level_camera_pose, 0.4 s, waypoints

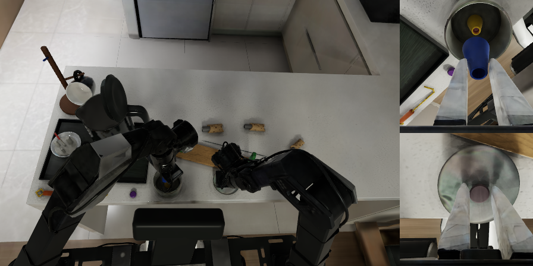R 167 820 280, -2 95 31, 100 1 5, 22. L -41 742 268, 3 100 3, 68 0 -74, 21. Camera 871, 8 87 48, 100 -9 0
R542705320498595531600501505022 L490686317503600503568500426021

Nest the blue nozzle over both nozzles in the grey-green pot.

R542705320498595531600501505009 L491687317502600503568501426011
